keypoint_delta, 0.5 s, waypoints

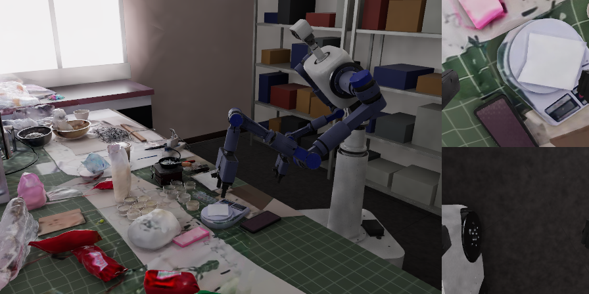R 377 1107 2420, -24 97 0, -6 -2 100, 82. L 1 684 1395, -20 98 -4, -19 0 98, 82. Base. Head 0 41. Camera 839, 0 34 94, 100 0 0

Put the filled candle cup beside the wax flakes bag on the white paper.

R500500500500500505501500496 L500500500501500495499500504 B524507481
